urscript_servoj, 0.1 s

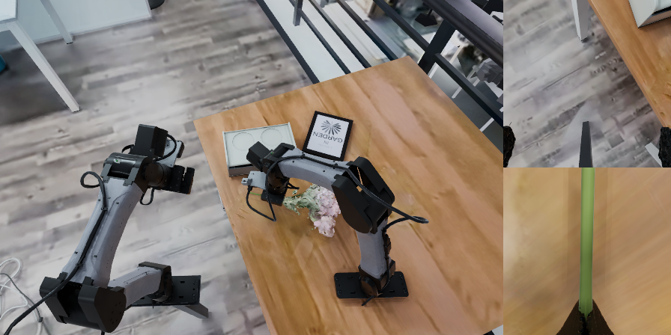R joints 44 116 83 -56 -1 -26, 269 -38 41, 0 1 -100, 94 -35 -1, 3. L joints -11 68 70 -68 1 0, 256 245 220, 39 -9 -91, -22 -98 1, 94. Camera -143 29 952, 51 0 -86, -2 -100 -2
servoj([0.7640, 2.0183, 1.4426, -0.9810, -0.0106, -0.4591]) # right
rq_move(248) # right
servoj([-0.1991, 1.1798, 1.2145, -1.1856, 0.0133, 0.0076]) # left
rq_move(0) # left

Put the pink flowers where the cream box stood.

servoj([0.7859, 2.0633, 1.4849, -1.0025, 0.0007, -0.4092]) # right
rq_move(254) # right
